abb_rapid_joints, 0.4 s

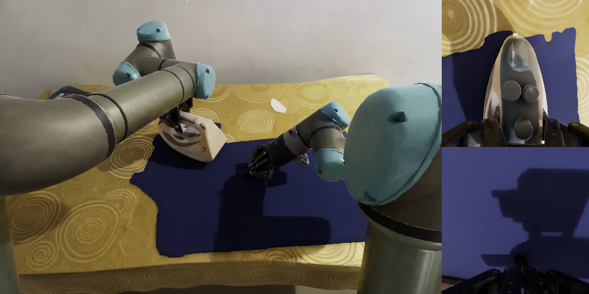R joints 89 -60 113 -138 -45 -97, 533 7 20, -6 71 -71, -100 -8 0, 2. L joints 72 -58 83 -114 -95 101, 674 207 93, -3 -8 -100, 89 -46 1, 44. Camera 15 10 775, 63 8 -77, 4 -100 -7
T_ROB_R: MoveAbsJ [88.9,-60.3,113.3,-138.2,-45.1,-97.0], vmax, fine, tool0;
T_ROB_R: g_MoveTo 2.0;
T_ROB_L: MoveAbsJ [72.3,-58.5,83.3,-114.3,-95.1,100.5], vmax, fine, tool0;
T_ROB_L: g_MoveTo 44.1;

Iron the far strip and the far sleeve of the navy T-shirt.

T_ROB_R: MoveAbsJ [88.9,-60.1,113.4,-138.2,-45.2,-97.0], vmax, fine, tool0;
T_ROB_R: g_MoveTo 1.3;
T_ROB_L: MoveAbsJ [72.5,-54.7,77.3,-111.8,-95.1,100.7], vmax, fine, tool0;
T_ROB_L: g_MoveTo 4.0;
